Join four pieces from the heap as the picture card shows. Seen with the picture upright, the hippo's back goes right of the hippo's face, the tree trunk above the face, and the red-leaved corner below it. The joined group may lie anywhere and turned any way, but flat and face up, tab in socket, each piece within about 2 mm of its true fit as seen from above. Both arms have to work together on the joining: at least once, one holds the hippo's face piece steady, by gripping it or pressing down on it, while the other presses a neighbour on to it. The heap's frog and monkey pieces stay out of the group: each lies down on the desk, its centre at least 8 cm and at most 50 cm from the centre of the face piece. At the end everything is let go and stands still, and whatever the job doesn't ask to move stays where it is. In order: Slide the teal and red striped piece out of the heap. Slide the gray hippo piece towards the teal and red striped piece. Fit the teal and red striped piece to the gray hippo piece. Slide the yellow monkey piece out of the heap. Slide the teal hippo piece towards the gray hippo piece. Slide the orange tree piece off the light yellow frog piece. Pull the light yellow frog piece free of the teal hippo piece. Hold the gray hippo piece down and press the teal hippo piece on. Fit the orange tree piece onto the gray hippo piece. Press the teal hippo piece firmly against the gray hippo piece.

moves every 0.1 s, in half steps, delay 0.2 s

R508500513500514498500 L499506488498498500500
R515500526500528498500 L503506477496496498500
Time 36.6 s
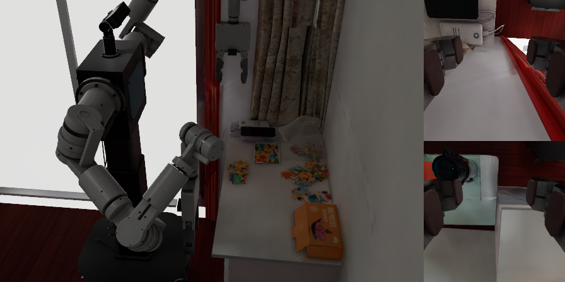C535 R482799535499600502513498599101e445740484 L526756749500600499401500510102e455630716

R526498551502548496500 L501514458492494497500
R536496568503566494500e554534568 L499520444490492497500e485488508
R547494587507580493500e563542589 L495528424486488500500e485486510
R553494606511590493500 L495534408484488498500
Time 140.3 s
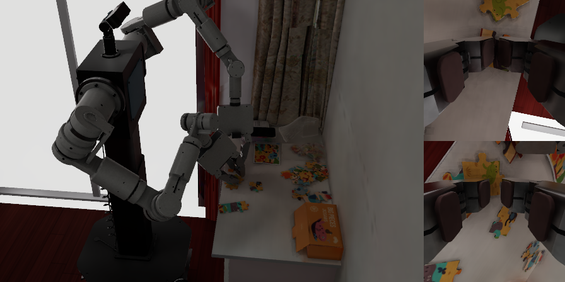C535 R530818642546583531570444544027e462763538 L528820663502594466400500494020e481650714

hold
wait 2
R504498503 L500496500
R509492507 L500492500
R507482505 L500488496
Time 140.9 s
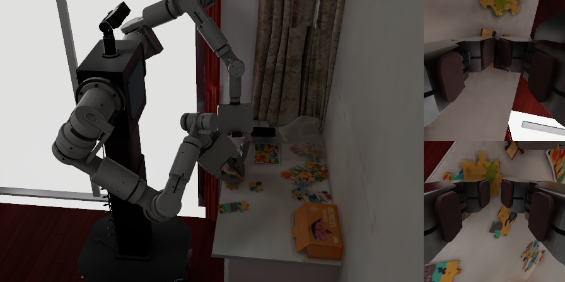C535 R530818642546583531570444544027e463763538 L528820664502594466400500494020e482650715

R502474502 L501484488
R489478489500500500515 L501486474
R478484481498498500515 L499490462
R466486468498498502523 L498496450
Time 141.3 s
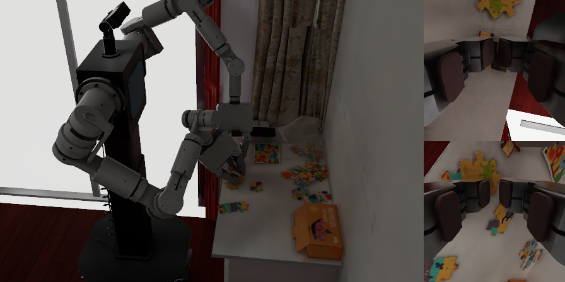C535 R530815642546583531570445545031e464761539 L527818663501594467400499494020e480649713

R457484459498498502521 L497498442
R457484459498498502523 L497498444
R459486463500496502515 L496500450
R471490473500498500511e484514488 L500500466
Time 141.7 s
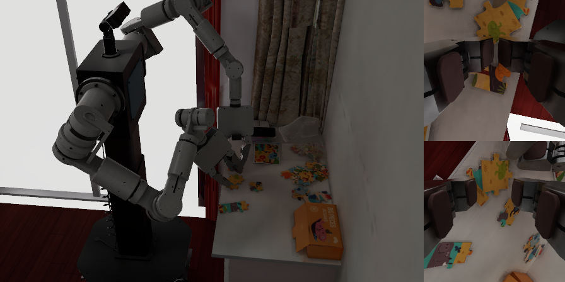C535 R522812635544584530570446547066e463761535 L527817653502594467400500494020e477650707

R481494480498500500506e488514499 L499500478
R489496495 L499500488
hold
hold
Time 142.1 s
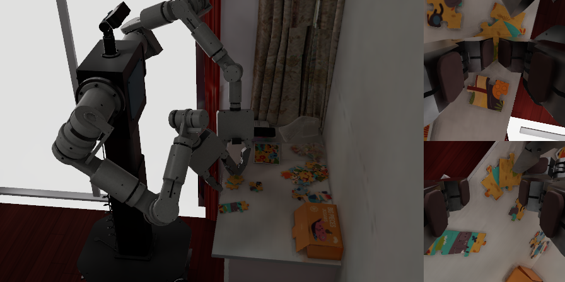C535 R516810629543585530570448548082e461763532 L527817646502594467400500494020e475652703

hold
hold
hold
hold
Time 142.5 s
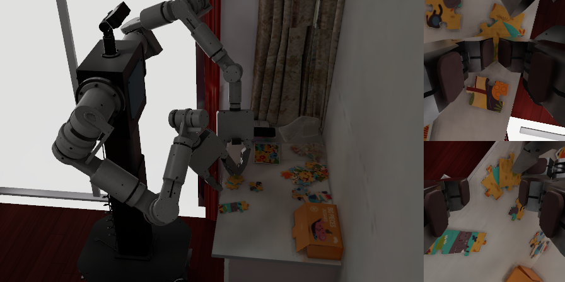C535 R516810629543585530570448548083e461763532 L526817646502594467400500494020e475652703

hold
hold
hold
hold
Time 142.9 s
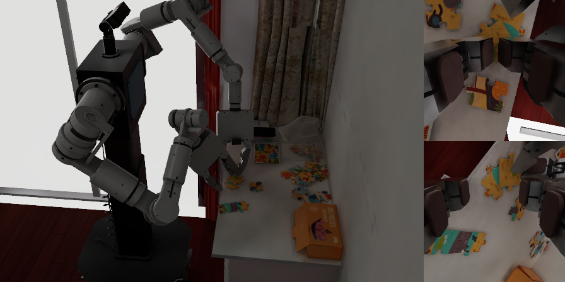C535 R516810629543585530570448548083e461763532 L526817646502594467400500494020e475652703

hold
hold
hold
hold
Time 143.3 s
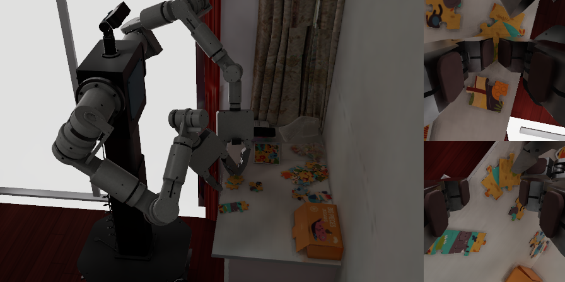C535 R516810629543585530570448548083e461763532 L526817646502594467400500494020e475652703

hold
hold
hold
hold
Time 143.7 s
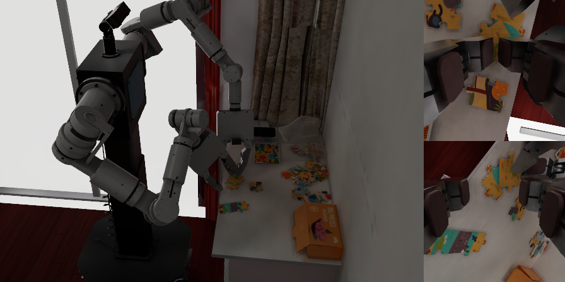C535 R516810629543585530570448548082e461763532 L526817646502594467400500494020e475652703

hold
hold
hold
hold
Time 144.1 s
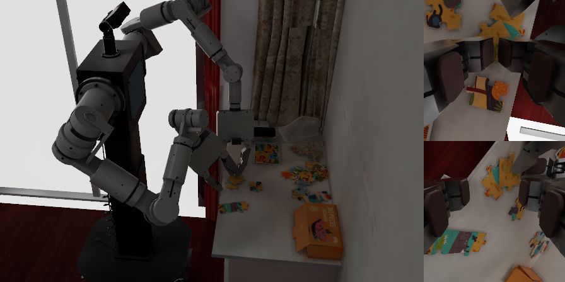C535 R516810629543585530570448548081e461763532 L526817646502594467400500494020e475652703

hold
hold
hold
hold
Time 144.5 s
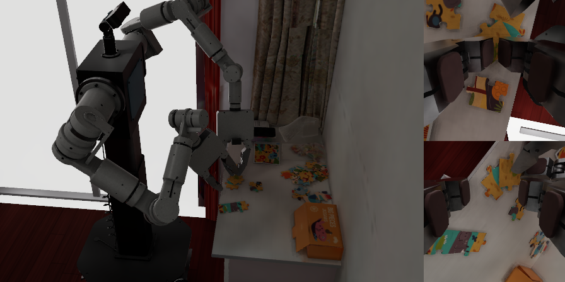C535 R516810629543585530570448548080e461763532 L526817646502594467400500494020e475652703

hold
hold
hold
hold
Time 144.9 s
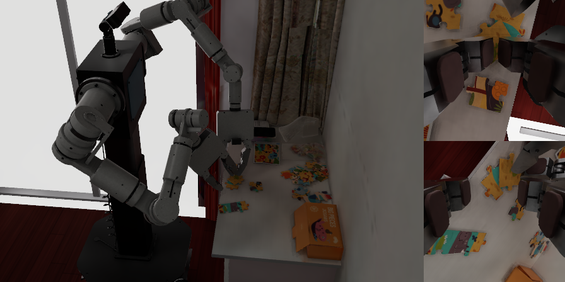C535 R516810629543585530570448548080e461763532 L526817646502594467400500494020e475652703

hold
hold
hold
hold
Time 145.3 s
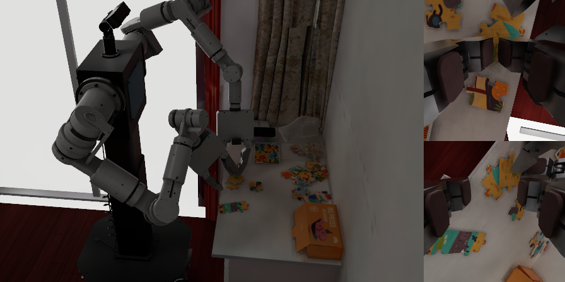C535 R516810629543585530570448548080e461763532 L526817646502594467400500494020e475652703

hold
hold
hold
hold
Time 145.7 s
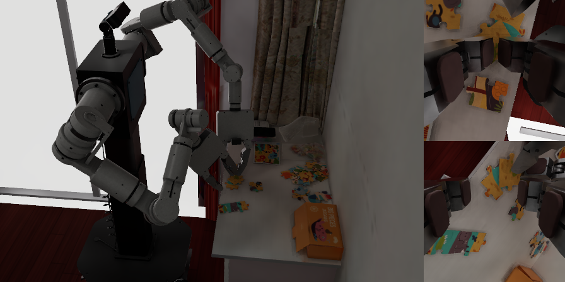C535 R516810629543585530570448548081e461763532 L526817646502594467400500494020e475652703

hold
hold
hold
hold
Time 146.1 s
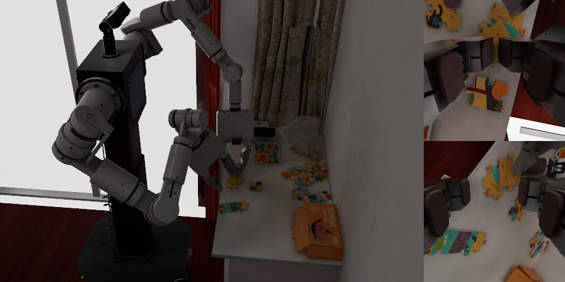C535 R516810629543585530570448548082e461763532 L526817646502594467400500494020e475652703

hold
hold
hold
hold
